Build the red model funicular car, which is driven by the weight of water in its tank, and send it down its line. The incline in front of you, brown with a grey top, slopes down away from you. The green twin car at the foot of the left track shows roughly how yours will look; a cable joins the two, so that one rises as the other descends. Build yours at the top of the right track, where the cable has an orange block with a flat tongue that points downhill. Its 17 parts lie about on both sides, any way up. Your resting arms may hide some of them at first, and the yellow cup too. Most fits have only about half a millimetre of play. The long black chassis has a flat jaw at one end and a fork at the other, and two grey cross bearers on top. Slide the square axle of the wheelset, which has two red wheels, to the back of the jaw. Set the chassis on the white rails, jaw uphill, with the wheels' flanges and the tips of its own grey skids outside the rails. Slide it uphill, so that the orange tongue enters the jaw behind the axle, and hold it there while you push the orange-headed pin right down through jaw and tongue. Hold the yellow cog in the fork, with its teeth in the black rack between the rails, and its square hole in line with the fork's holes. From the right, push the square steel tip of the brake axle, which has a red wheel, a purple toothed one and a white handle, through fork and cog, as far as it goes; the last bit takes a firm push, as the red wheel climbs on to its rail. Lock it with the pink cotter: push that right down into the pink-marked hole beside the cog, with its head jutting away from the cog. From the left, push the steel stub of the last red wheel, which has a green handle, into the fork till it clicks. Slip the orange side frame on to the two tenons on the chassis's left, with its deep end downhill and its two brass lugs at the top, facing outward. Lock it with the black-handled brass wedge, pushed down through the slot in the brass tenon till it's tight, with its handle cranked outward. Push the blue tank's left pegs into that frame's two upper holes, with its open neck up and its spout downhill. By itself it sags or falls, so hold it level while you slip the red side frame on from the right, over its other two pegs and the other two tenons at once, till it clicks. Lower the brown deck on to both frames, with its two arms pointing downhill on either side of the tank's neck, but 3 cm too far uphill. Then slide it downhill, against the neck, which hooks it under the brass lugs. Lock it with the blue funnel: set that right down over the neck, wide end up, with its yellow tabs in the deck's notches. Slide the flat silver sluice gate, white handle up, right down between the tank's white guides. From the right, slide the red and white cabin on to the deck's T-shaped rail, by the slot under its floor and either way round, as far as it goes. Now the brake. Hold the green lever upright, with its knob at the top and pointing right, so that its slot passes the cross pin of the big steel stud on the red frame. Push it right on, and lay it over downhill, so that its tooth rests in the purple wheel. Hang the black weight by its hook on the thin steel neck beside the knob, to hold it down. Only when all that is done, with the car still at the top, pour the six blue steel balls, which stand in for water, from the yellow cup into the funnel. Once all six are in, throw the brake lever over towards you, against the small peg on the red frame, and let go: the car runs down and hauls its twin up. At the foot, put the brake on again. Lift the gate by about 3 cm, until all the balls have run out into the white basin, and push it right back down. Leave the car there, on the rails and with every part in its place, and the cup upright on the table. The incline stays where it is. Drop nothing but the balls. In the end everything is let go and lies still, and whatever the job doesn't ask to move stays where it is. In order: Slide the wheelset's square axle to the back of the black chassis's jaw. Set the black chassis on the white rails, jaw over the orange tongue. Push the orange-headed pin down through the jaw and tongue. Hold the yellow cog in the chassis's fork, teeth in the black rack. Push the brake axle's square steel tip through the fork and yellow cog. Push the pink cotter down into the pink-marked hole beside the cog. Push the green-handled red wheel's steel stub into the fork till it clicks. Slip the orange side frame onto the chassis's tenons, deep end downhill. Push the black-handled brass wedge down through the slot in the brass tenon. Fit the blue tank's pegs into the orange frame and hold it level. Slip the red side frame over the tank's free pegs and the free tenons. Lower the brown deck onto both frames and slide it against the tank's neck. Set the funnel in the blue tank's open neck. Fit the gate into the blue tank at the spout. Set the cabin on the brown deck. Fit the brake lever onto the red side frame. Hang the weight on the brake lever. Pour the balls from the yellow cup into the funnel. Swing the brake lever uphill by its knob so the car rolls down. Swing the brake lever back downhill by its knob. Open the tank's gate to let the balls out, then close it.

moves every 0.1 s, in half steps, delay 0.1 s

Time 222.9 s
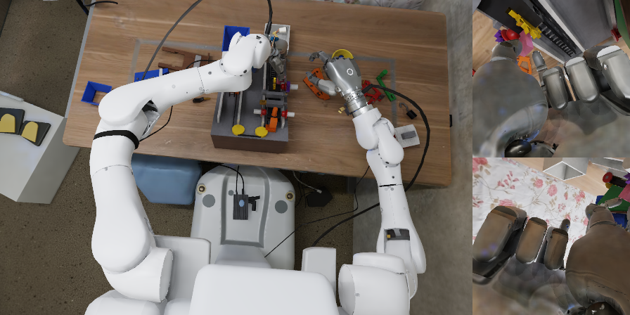C578 R558713361454570554482552416030e604699219 L535721360507593465505535594019e438654301

R551528447486510497500 L497472512
R533520463490506499500 L497480510
R533518465490506499500 L498492504
R540522456488508499500
